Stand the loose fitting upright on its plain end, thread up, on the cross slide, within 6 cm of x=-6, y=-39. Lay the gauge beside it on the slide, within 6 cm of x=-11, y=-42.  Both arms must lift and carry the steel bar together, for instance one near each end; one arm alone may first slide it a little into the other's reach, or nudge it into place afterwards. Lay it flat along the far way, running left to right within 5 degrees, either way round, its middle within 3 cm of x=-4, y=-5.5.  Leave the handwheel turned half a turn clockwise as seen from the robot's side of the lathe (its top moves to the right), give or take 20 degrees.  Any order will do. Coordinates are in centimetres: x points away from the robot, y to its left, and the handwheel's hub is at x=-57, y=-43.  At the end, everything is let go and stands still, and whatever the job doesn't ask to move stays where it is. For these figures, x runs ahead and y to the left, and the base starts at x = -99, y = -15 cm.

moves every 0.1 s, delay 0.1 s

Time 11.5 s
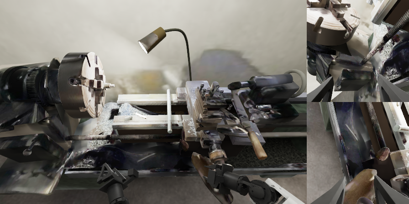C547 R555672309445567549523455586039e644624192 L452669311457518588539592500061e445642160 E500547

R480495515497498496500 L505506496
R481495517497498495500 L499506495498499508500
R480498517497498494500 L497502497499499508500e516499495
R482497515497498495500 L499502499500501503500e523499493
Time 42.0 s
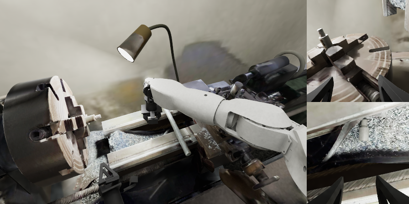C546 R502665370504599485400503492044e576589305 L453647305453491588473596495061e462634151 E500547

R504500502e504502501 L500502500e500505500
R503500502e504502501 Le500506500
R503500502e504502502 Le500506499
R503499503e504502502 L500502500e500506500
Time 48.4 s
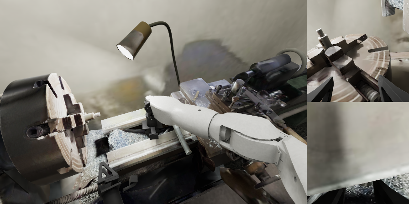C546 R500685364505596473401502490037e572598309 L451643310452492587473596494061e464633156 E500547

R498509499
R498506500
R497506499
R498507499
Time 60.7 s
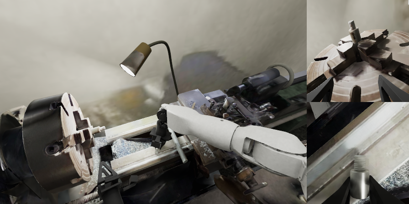C547 R509693345487592464405499533024e592608294 L453646304452491587473596495061e464636150 E500547

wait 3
R500501500
R500503500
R500502500500500500516
R500501499500500500516
R501500500500500500515
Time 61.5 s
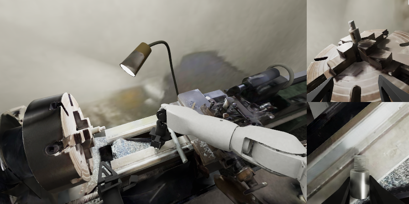C547 R508693345486592464406498533024e591608294 L453646304452491587473596495061e464636150 E500547

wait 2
R502500500
hold
R502497501506501497500
R502495501512501495500
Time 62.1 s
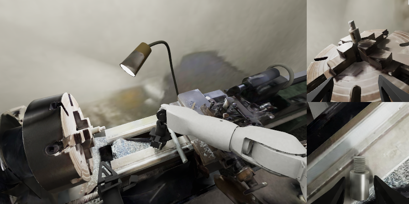C547 R507693345486593466406498533038e592608294 L453646304452491587473596495061e464636150 E500547

R500493498519499494500
R503492502524500492500
R505493503526501491500
R503495502526500491500e512505492
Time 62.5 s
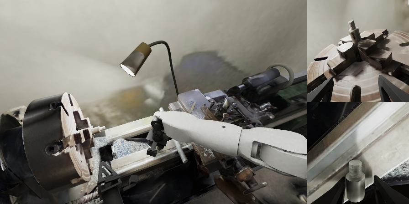C547 R506692345496600494406498533039e597608293 L453646304452491587473596495061e464636150 E500547

R502497500525500492500e507511489
R501502495523501492500
R503506493521500491500
R502504496520500492500e497517487
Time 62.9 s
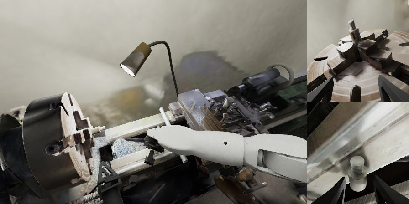C547 R506691347506596528406497533039e599610291 L453646304452491587473596495061e464636150 E500547

R500499499516501495500e497520484
R497503493510501497500
R499505492504500498500
R500500498e499504496
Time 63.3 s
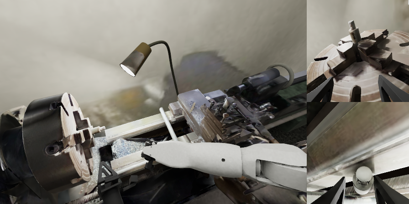C547 R508693346516585550405498533039e598615287 L453646304452491587473596495061e464636150 E500547

R501497501
R502499499
R502500498
R502500498
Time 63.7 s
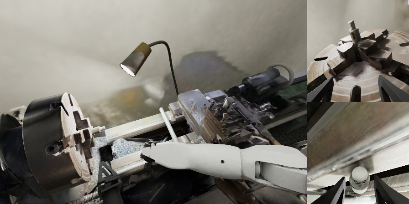C547 R507692346515585551406497533039e598616286 L453646304452491587473596495061e464636150 E500547

R503500499
R503500499
R503500499
R503500499
R503500499
R502499499
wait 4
R500501500
R499502500
R500502500500500499461
R501501500500500500461e499506494
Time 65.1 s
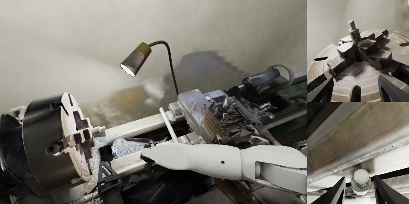C547 R507693346515585550406497533031e598617286 L453646304452491587473596495061e464636150 E500547

R501500501500500500476e500505494
R501502499499501500476
R501500500500500500476
R502499501
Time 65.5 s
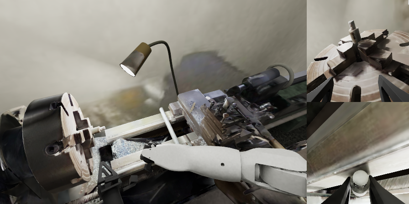C547 R507693345515585551406497533024e598618284 L453646304452491587473596495061e464636150 E500547

R502499501
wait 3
R500485501
R500470500
R498461509501500513490
R496457521502501526490e536498486
R506469524502502529490e541504476
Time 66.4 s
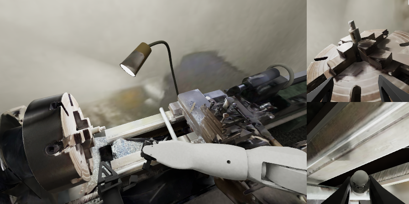C547 R503682346503586550406485531024e603617284 L453646304452491587473596495061e464636150 E500547

R512489516501503527490
R509500507499503527490
R505494510500503528490
R504487516501504529490
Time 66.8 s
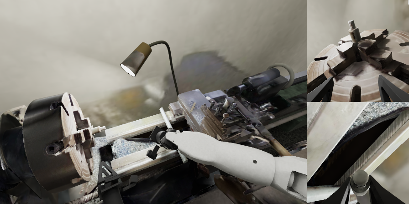C547 R505676354470580552421448534024e616619274 L453646304452491587473596495061e464636150 E500547

R505485519502505529490
R508489518501507528490
R509494516500508528490
R509495517499508528490e498520471
